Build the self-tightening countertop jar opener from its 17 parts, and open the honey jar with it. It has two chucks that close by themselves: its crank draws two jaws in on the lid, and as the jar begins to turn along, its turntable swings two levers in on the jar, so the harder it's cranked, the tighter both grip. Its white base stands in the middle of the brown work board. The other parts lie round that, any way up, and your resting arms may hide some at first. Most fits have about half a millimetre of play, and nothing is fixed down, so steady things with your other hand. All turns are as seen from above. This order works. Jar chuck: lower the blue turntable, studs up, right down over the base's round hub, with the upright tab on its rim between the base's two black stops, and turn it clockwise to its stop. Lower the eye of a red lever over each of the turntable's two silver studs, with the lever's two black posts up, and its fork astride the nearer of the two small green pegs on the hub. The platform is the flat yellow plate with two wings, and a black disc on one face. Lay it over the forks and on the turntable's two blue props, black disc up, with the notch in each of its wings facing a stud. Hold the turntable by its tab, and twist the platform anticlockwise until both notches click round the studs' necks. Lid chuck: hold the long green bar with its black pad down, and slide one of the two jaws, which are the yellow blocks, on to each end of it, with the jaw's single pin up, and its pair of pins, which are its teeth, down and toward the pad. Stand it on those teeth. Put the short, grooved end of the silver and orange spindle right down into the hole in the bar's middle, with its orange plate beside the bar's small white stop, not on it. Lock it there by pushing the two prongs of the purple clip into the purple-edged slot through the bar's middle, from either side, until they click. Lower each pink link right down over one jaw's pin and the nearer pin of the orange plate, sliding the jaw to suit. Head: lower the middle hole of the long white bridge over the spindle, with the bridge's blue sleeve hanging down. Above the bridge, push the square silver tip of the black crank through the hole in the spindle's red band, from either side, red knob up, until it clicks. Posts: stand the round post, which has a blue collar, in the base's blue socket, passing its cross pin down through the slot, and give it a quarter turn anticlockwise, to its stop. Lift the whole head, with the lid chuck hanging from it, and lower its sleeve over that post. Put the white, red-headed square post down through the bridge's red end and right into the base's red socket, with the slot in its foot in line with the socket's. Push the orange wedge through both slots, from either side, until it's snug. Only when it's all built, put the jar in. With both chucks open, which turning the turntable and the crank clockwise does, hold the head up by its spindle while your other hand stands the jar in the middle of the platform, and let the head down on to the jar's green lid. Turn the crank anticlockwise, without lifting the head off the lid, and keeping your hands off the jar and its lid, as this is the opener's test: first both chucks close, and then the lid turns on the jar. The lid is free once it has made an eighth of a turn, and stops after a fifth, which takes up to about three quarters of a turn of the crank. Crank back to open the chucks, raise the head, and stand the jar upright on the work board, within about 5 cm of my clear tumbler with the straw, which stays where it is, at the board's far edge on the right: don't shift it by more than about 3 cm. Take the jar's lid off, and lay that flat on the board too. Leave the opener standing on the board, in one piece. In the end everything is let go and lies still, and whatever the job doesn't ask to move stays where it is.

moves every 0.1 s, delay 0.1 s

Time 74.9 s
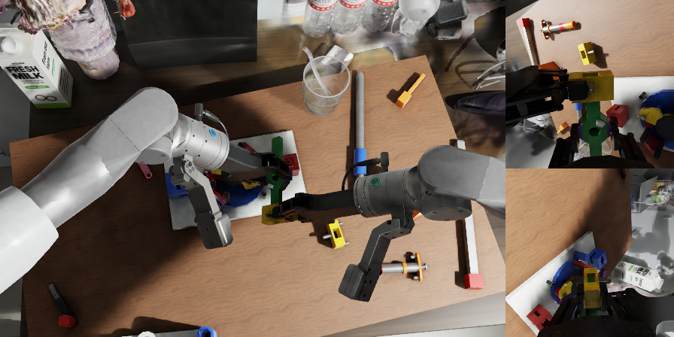C572 R508707301424565500435424504018e623628270 L508709317564577499423564501039e417635257

R500499507
R500499506
R500499505
R500499503
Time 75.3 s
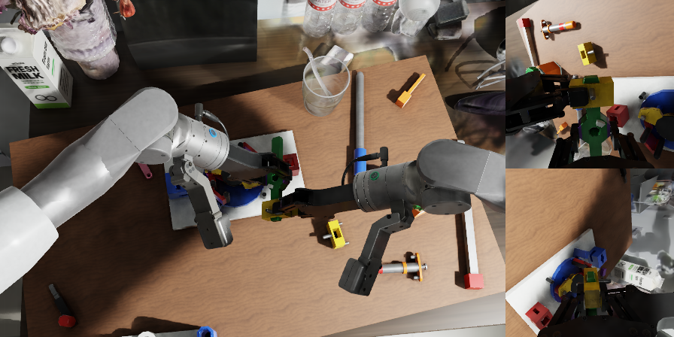C572 R508708303424565500435424503018e622628271 L508709317564577499423564501039e417635257

R499499502
R499499502
R500499502
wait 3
R499499500500500501514
R499499500500500501514
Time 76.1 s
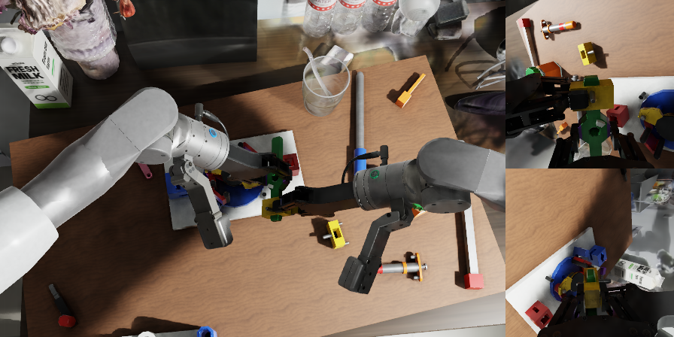C572 R508708304424565501435424503018e622628271 L508709317564577499423564501039e417635257

R500500500500500500510
R502503499
R502503499
R501502499
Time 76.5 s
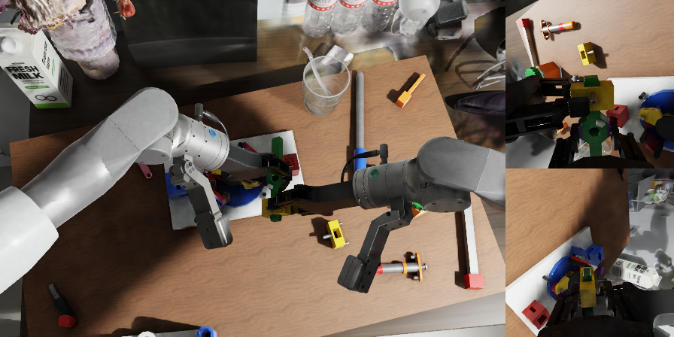C572 R508707304423564501436423503031e623627271 L508710317564577499423564501039e418634258

R501502499
R507497499 L499500500500503501490
R513491499 L498500500500507503490
R520483499499502499530 L491499504501511506490
R525479499498504498530 L485499506503514508490
R524486500495512493520 L476499507504519510490
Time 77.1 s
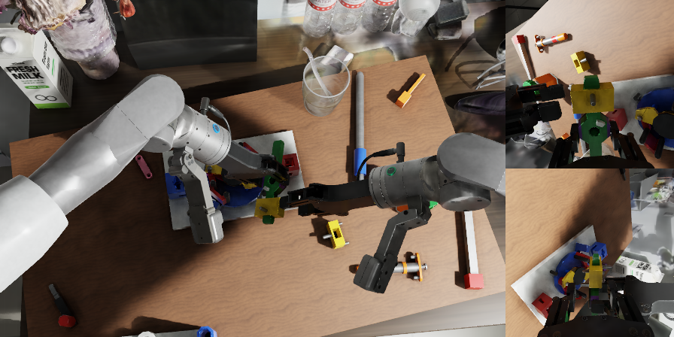C572 R515703303424566501435425506048e626626266 L506710316558581491420559512039e422633260

R521496500491520488505 L471498506505523512490
R516504496490522487500 L468497506506523513490
R513510496490522487500 L456499503508528516490e532453506
R511515495489521487500 L450497499510530516490e520460501
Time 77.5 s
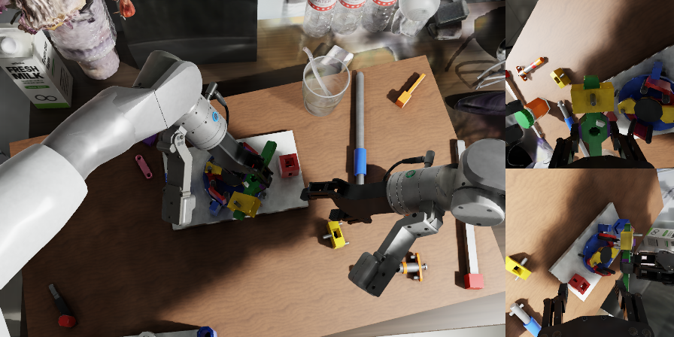C572 R524704304440579512429440536060e630625260 L497710316543588481421547539039e431623264

R510518495489521487500 L450496496511532516490e511463496
R509520495489521486500 L456496491511530514490e500467492
R509522494489521486500e483506526 L466497489510526510490
R508524495489521486500e480510528 L469498487511525507490
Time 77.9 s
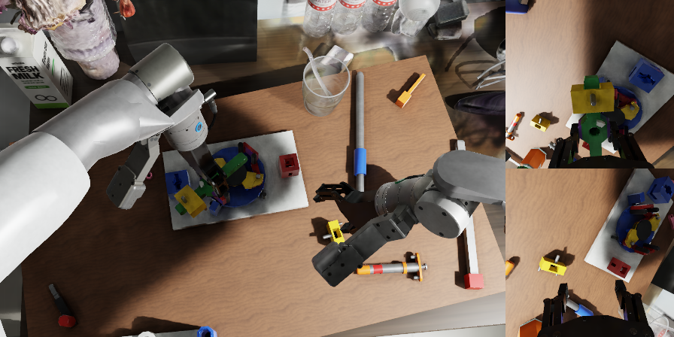C572 R530712303463592515436463567060e625624267 L480710314516597483438523575039e434610263

R507526494488521487500 L470497486512525506490
R507528495488521487500 L477497486510521504490
R507530497489522486500 L484497488509517503490e476493485
R504528497490518488500 L491498493507512502490e479501490
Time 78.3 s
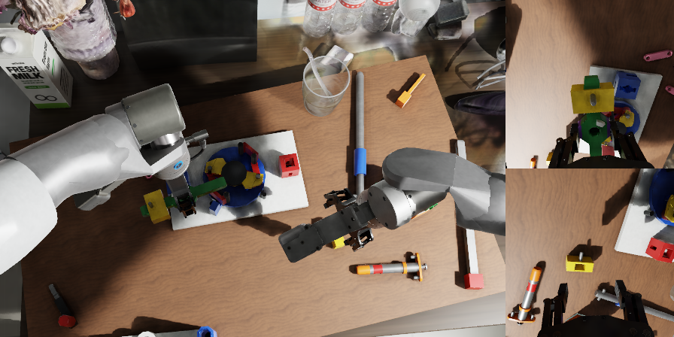C572 R534721301484598509454484587060e617628277 L471710309504600493463508593039e429601257

R501526497492515491500 L499498495504508500490
R501522499495509495500 L500500499502505500490
R499519499498503498500
R499511500 L499499501e493506499
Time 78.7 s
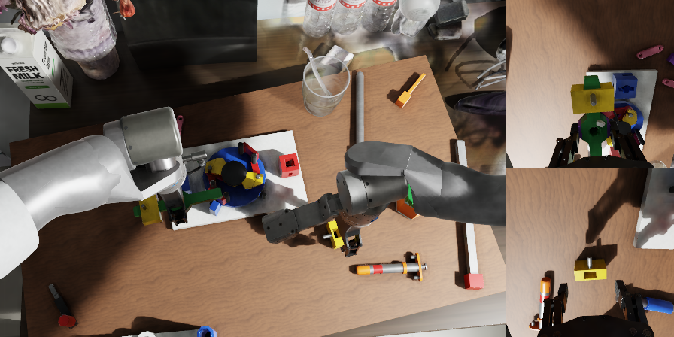C572 R535733301499600500473500596060e607633284 L468710306501600500476500597039e423601254

R498504499 L499499501e493506499
hold
hold
L499499502
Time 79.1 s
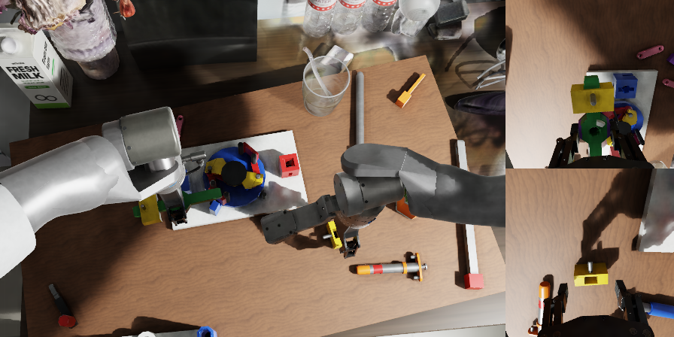C572 R535735300500600500473500596060e606635285 L468709306501600500476500597039e422602254

hold
hold
hold
hold
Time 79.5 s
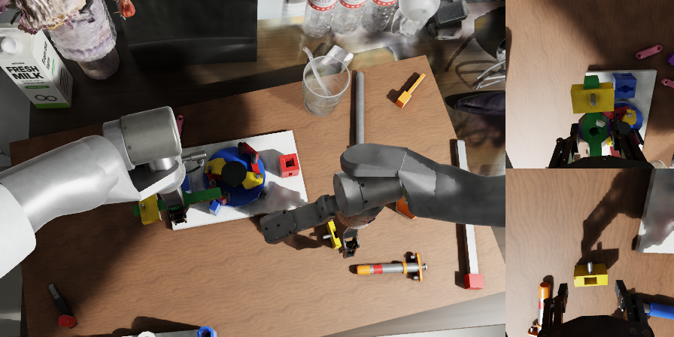C572 R535735301500600500473500596060e606635285 L468709307501600500476500597039e422603254

hold
R501507500500499500500
R501513500
R502513498500498499500
R502511498
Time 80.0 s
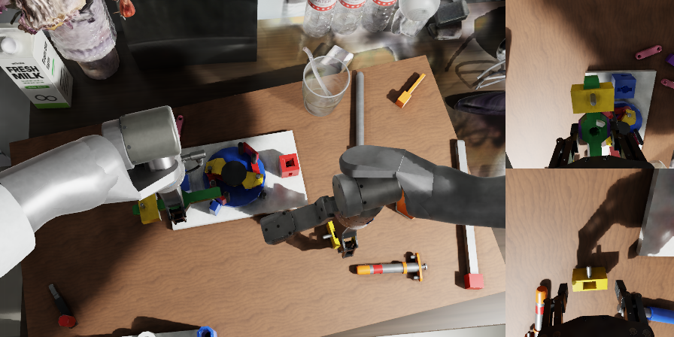C572 R535737301499600500473500596060e605636285 L468709307501600500476500597039e422603254

R501510499
R501509499
R501508499
R501505499
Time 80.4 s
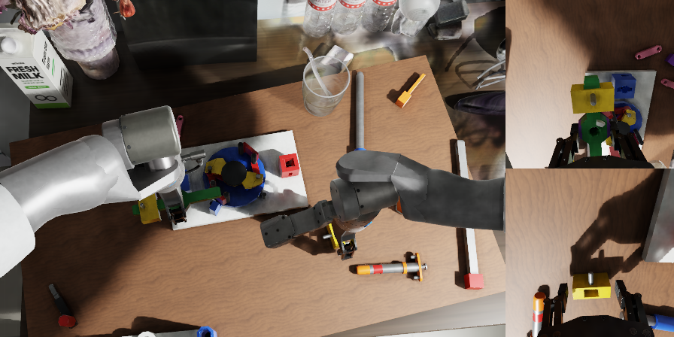C572 R535741301500600500472500596060e604638285 L468709307501600500476500597039e422603254

R501505499
R501506500
R501507500
R501504499500500500473
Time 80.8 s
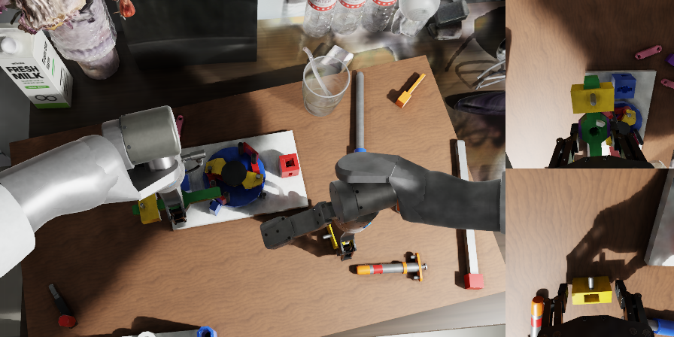C572 R535743301500600500472500596060e604639285 L468709307501600500476500597039e422603254

R501502499500500500473
R501501499500500500481e498496502
R501500499500500500489e498495502
R501500499500499500489
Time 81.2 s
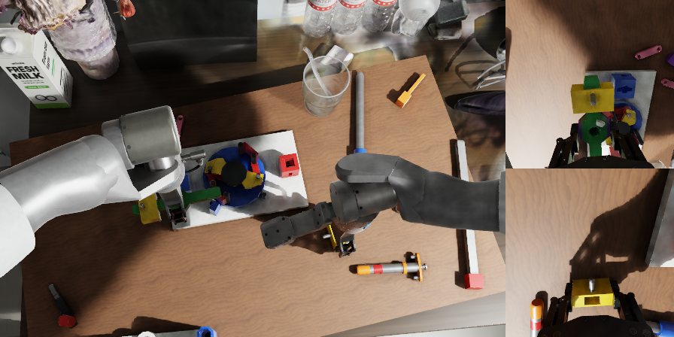C572 R535743301500600500472500596045e604639286 L468709307501600500476500597039e422603254

R501500499500499500489
hold
hold
hold
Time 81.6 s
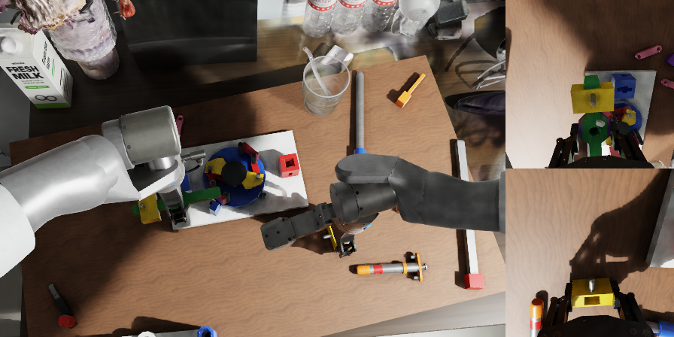C572 R535743300500600500471500596045e604638286 L468709307501600500476500597039e422603254

hold
hold
R500493500
R500485500
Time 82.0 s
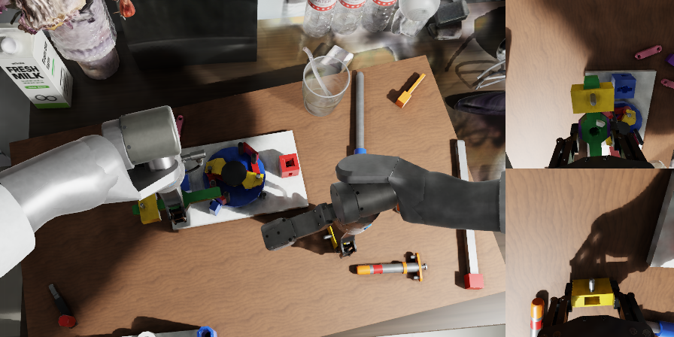C572 R536743300500600500471500596045e604638285 L468709307501600500476500597039e422603254

R496476503499500506490
R493472504497501513490
R487471510496502521490
R481471512495502527490
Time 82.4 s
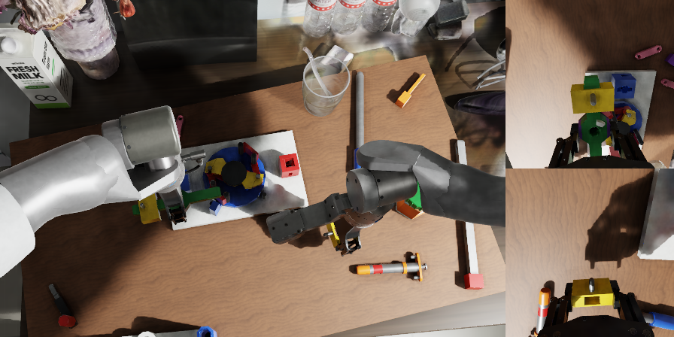C572 R533734300486599495471501596045e610634282 L468709307501600500476500597039e422603254

R479474515494502528490
R479477515494502528490
R477479515494502528490
R476481515494502528490
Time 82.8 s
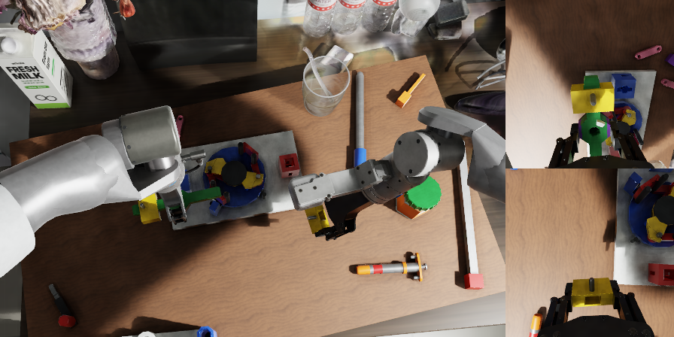C572 R523723304447584485472499596045e619636274 L468709307501600500476500597039e422603254

R475482515494502527490
R474484514493502527490e492526502
R472485513493502528490e487532504
R471487512493502528490
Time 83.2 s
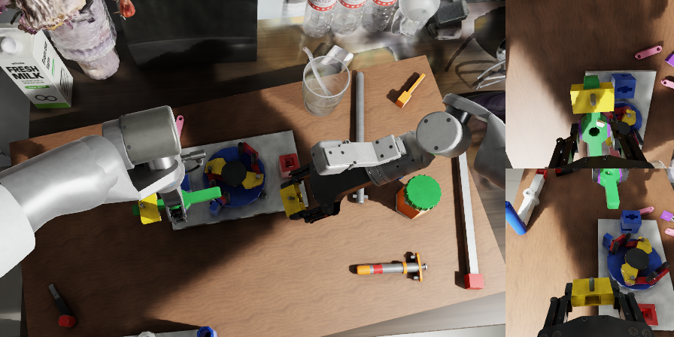C572 R511714309418553479474499597045e617643274 L468709307501600500476500597039e422603254

R470488510493501528490
R468488509493501528490
R470494505494501523490
R473498502495501519490
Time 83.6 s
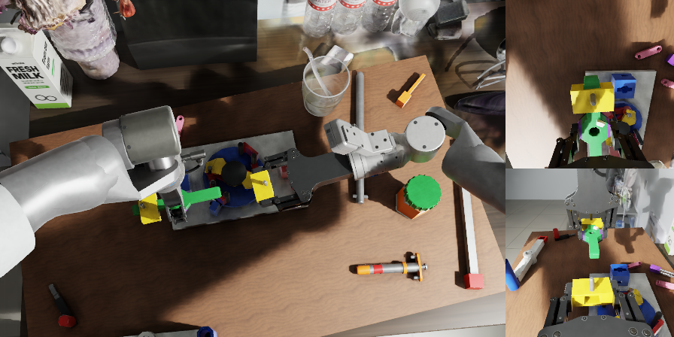C572 R498707312404513476476500597045e607656277 L468709307501600500476500597039e422603254

R478499499497501511490
R480502498499501503490
R489499499
R495499499e497505498
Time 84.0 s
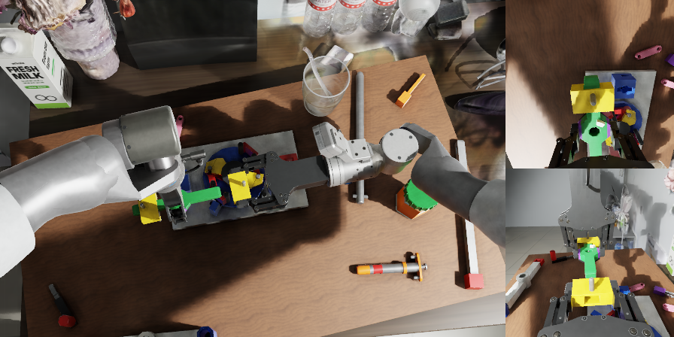C572 R490707311403500477477501597045e599664278 L468709307501600500476500597039e422603254

Re499505497
hold
hold
hold
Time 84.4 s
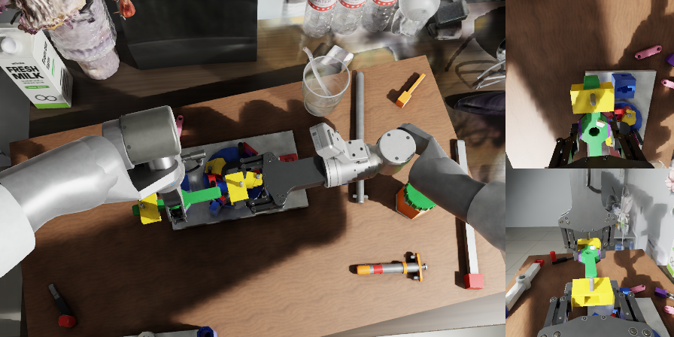C572 R490707311403500477477501597045e599665277 L468709307501600500476500597039e422603254

hold
R499499500500500499508
R499499500500500497500
R497498500
R495499499
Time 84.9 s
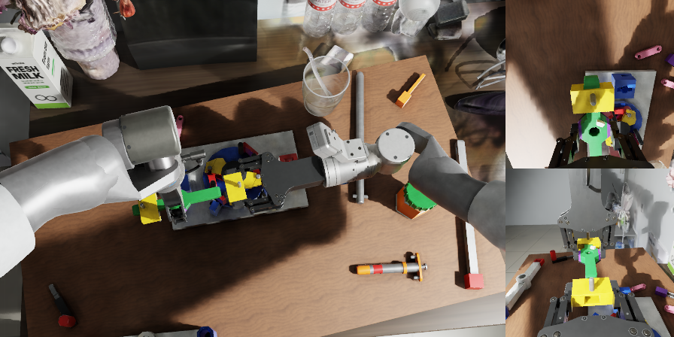C572 R489707311403502477477501597045e599665277 L468709307501600500476500597039e422603254

R494500498
R493500498
R494500498
R495500498
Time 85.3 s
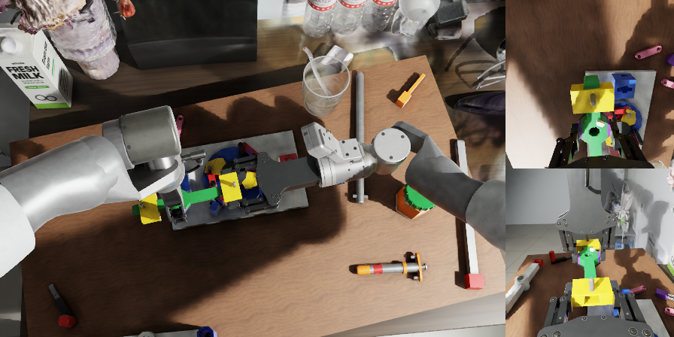C572 R487707311403502477477501597045e599665278 L468709307501600500476500597039e422603254

R495500498
R494500498
R493499498
R493499498
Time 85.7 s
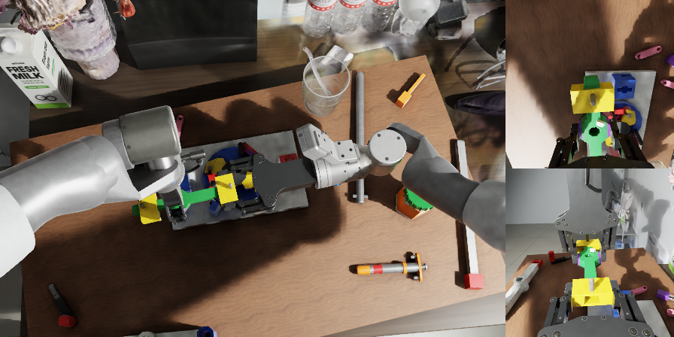C572 R486707311403502477477501597045e598665278 L468709307501600500476500597039e422603254

R493499498
R493498498
R494498498
R493498498
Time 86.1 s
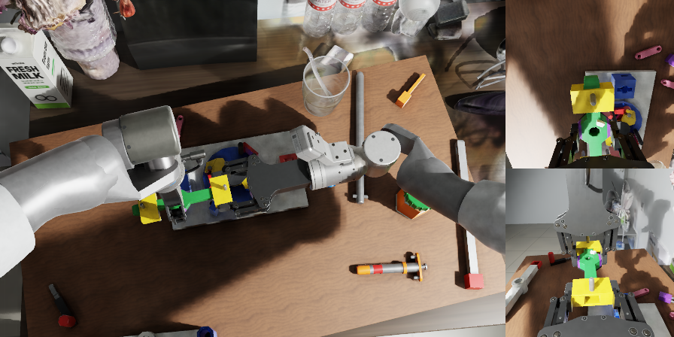C572 R483707310403502477477501597045e597665278 L468709307501600500476500597039e422603254

R492498498
R493498498
R493498498
R492498498
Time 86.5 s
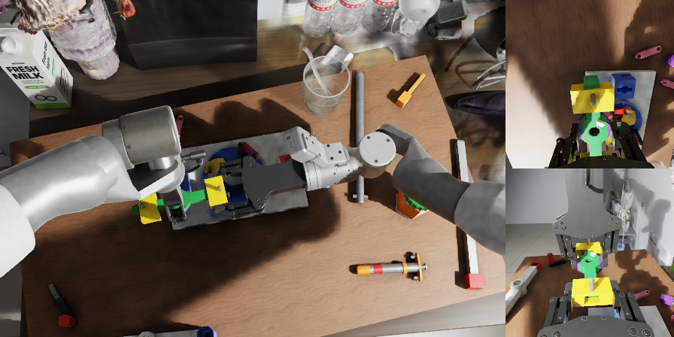C572 R481707310403503477478501597045e596665279 L468709307501600500476500597039e422603254

R493498498
R493498498
R492498498
R493498498
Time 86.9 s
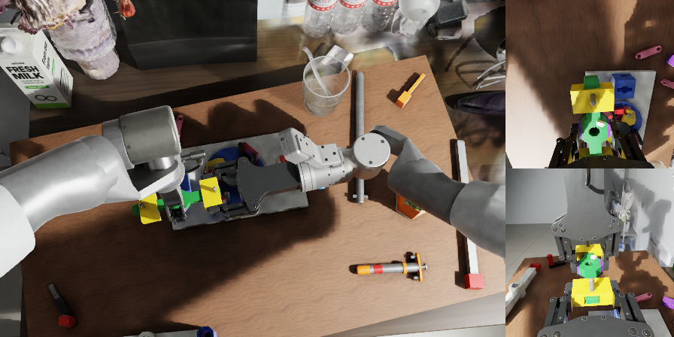C572 R479707309403503477477501597045e595666279 L468709307501600500476500597039e422603254

R496498498
R498498499
R498498499
R498498499
R498498499
R499498499
R499499499
hold
R500501500
R500503501
R501503501
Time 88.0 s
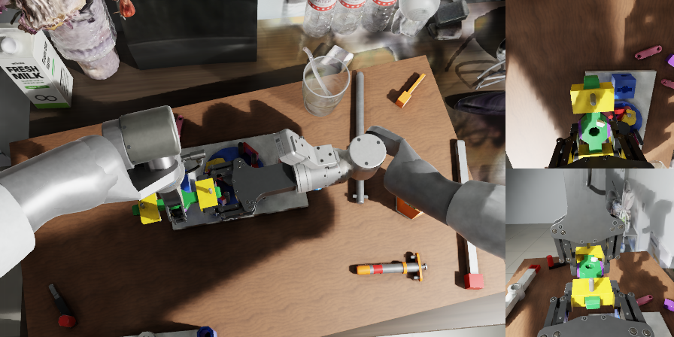C572 R478707309403502477477501597045e594666279 L468709307501600500476500597039e422603254

R502503502
R502503502
R502503502
R502502501
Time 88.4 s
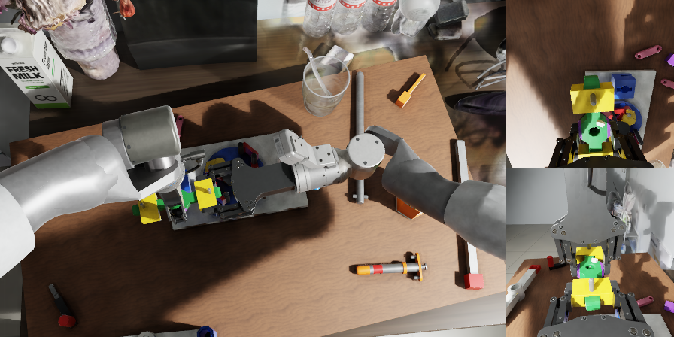C572 R478708309403502477477501597045e594666279 L468709307501600500476500597039e422603254

R502503501
R502502501
R502502501
R502502501
R501502501
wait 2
R501501500500500500514 L495503498500496500490
R501501500500500500514 L490505498500492500490
R507499501500500500510 L478512495500489500490
R515499502 L469517494500487500490
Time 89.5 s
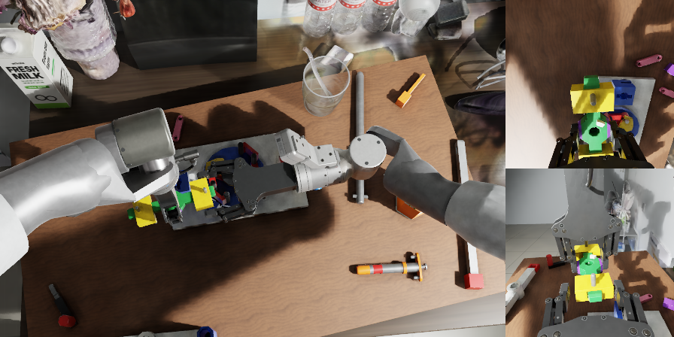C572 R478708309403502477477501597056e594667279 L466710307501600501471500596039e420604253

R528498505500501498500 L456525491499484500490
R536497507500502496500 L450530489499482500490
R549495512500506489500 L448536488499480500490
R557493514500509483500 L451538488499481500490
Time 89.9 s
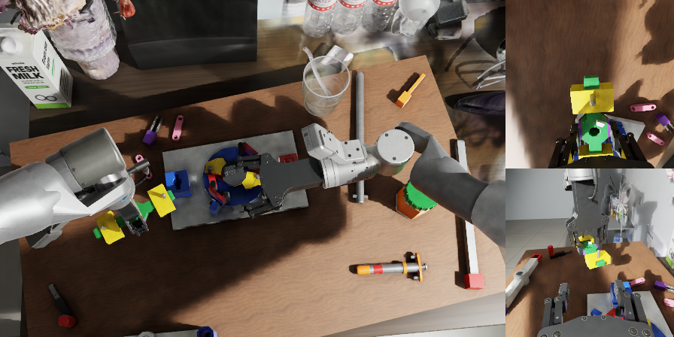C572 R491709312402508480480503598058e603662276 L447721303500600501447499585039e409611247

R563491514500510481500e551465471 L463538491498484500490
R561490512500510481500e543467468 L476537494499487500490
R561489514501511482500 L490530498500493500490e495524499
R561489513501511481500 L497523498
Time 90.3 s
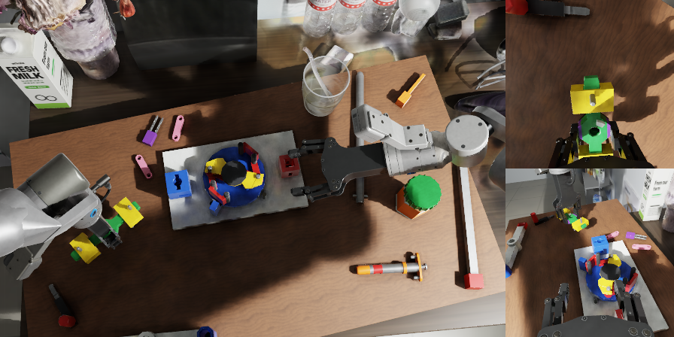C572 R517707319407536495497507600058e622648267 L434735300500600500431499572039e402621243

R560488515500511480500 L500512500
R560488515500511480500 L500504500
R550489513501510482500
R540490510501509483500
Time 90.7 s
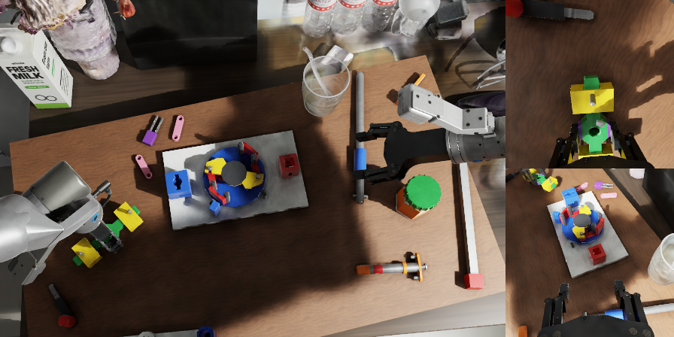C572 R542705326422562509516505599058e632636256 L433740299500600500430500571039e402625243

R522492506501506488500
R511493504501504492500
R502496501501502496500
R499496501
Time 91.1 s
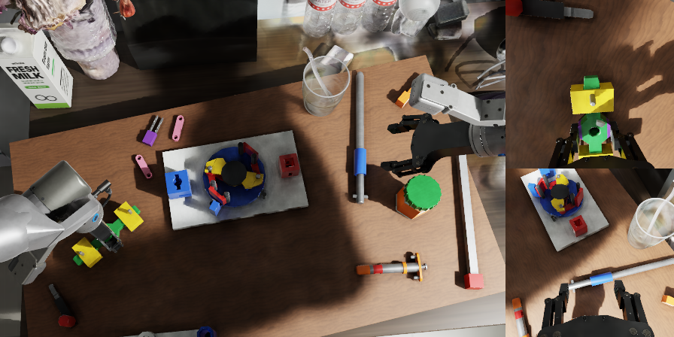C572 R552704328434574515525502597058e634632252 L433740299500600500430500571039e402625243

R498497500
R498498501
R498498500
R498498500
R498498500
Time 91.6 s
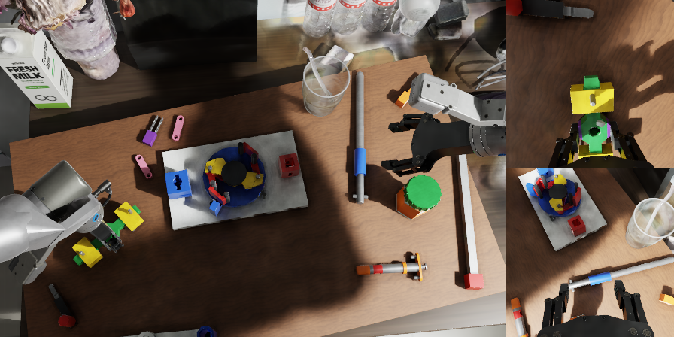C572 R552703328435574517525500597058e634631251 L434740300500600500430500572039e402625243

hold
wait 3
L499501501
L499502501499501499490
L499504500
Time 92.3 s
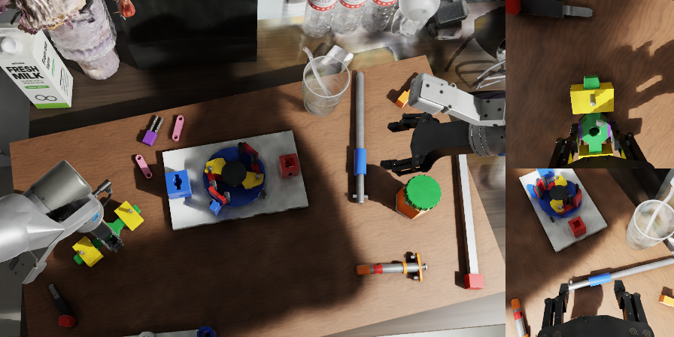C572 R551703328435574517525500597058e634631251 L434740300500600500430500572039e402625244

L498505500
L499505499
L499505499
L499503499
